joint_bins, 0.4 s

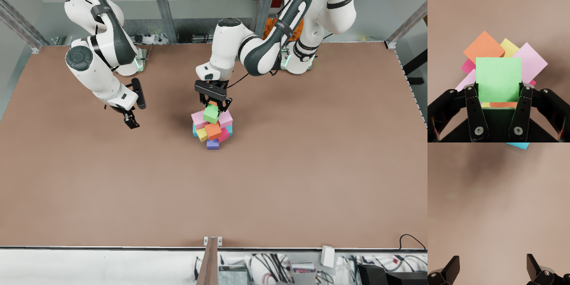R joints -12 -4 34 -133 3 129 -90, 462 -332 217, 0 0 -100, 94 34 0, 88. L joints -55 14 3 -119 24 153 -47, 435 10 215, 38 -18 -91, -42 -91 0, 55. Camera 830 28 935, -33 -2 -94, 0 100 -2

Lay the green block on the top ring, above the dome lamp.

128 128 128 128 128 128 128 255 127 128 129 128 129 128 127 255
